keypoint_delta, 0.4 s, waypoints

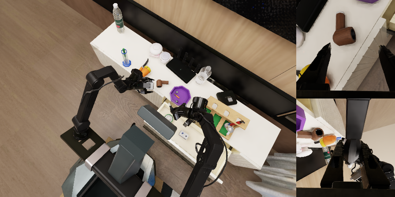R 149 872 228, -61 70 37, -71 -27 -65, 20. L 30 903 402, 77 60 21, -8 43 -90, 71. Camera 1140, 0 94 33, 100 0 0

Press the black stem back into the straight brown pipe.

R500500500486494487514505513 L502539559524462455489540482
